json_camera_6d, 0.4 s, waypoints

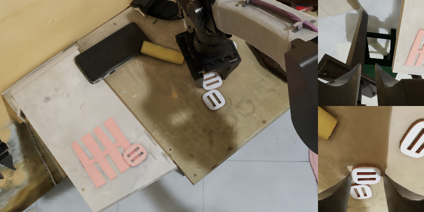R 111 -63 781, 4 27 96, 94 -35 6, 51. L -274 108 642, -1 29 96, 79 -58 18, 22. Camera 708, -9 -41 -91
{"right": {"position": [0.111, -0.063, 0.781], "rotation": [-0.351, -0.898, 0.264, 0.935, -0.349, 0.057], "gripper": 0.051}, "left": {"position": [-0.274, 0.108, 0.642], "rotation": [-0.612, -0.758, 0.227, 0.791, -0.584, 0.182], "gripper": 0.022}}

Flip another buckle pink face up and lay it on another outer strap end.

{"right": {"position": [0.111, -0.063, 0.781], "rotation": [-0.353, -0.895, 0.272, 0.935, -0.351, 0.059], "gripper": 0.035}, "left": {"position": [-0.266, 0.103, 0.641], "rotation": [-0.614, -0.747, 0.252, 0.788, -0.596, 0.155], "gripper": 0.050}}
